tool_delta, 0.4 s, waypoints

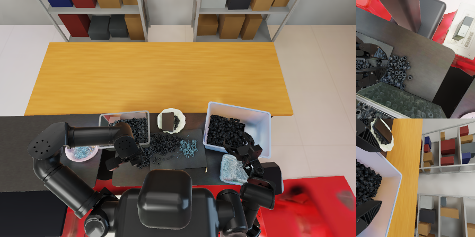R 293 918 312, -29 28 92, 96 3 29, 94. L -204 1028 193, -1 100 4, -43 -4 90, 14. Camera 1170, 1 92 40, 100 -1 0

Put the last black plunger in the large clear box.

L506611460486495494486
